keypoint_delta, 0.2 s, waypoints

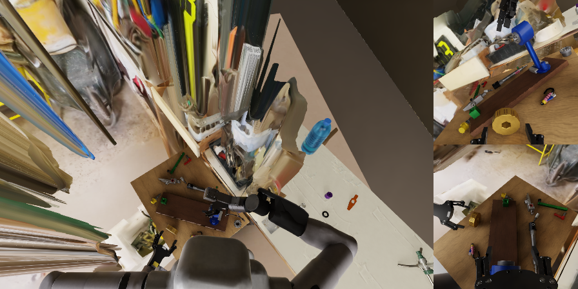R -28 1053 284, -69 69 21, 25 -5 97, 70. L -210 1210 163, 39 22 89, 74 51 -45, 69. Camera 1202, 1 88 47, 100 -1 0

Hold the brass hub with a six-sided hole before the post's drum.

R501502498502502504502504495 L501502502503501498495498501
